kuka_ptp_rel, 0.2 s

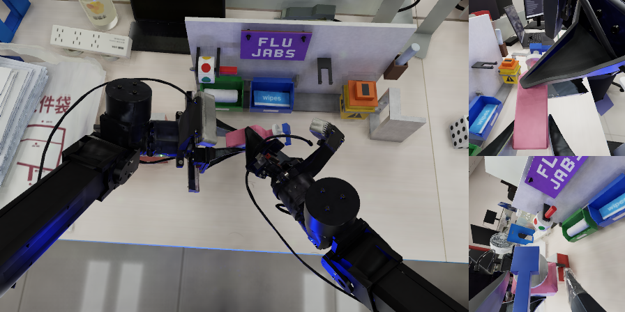R joints 41 86 48 24 7 63, 373 -19 210, 80 53 -26, 5 -50 -86, 59. L joints -21 103 68 5 60 28, 374 14 192, 11 -96 -26, -99 -12 1, 26. Camera 162 13 759, 31 1 -95, 5 -100 1

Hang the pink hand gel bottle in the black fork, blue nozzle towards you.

R: PTP_REL {A1 -0.12, A2 0.46, A3 0.29, A4 0.22, A5 -0.14, A6 -0.03}
R: GRIP(57.9)
L: GRIP(13.5)
